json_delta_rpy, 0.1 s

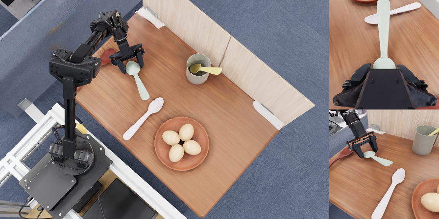R 298 79 21, -26 -60 -75, -90 43 -4, 42. Camera 51 -298 1210, 17 18 -97, 67 -74 -2

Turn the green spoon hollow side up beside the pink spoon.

{"arm": {"position": {"x": -1.2, "y": -2.0, "z": -0.1}, "rotation": {"roll": -2.1, "pitch": 0.8, "yaw": 0.0}, "grip": 0.00}}
